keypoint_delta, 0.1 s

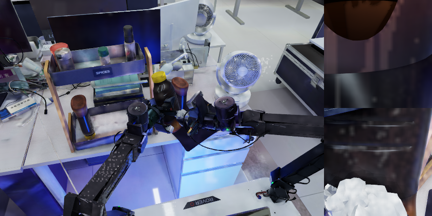R 76 592 578, -80 32 50, 53 0 85, 44. L 16 538 619, 53 0 85, -79 35 50, 56. Camera 867, 0 69 73, 100 0 0

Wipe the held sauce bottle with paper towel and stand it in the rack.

R509497494524501538477500464 L499502500534485479470514519
